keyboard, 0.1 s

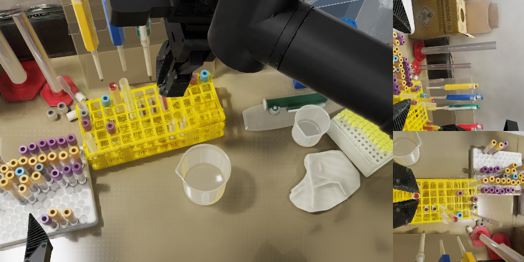R -51 670 388, -33 94 -8, -24 0 97, 11. L -262 614 179, -4 23 97, 100 4 3, 95. Camera 833, 0 91 42, 100 0 0

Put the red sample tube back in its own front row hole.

R> a1 s5 x7
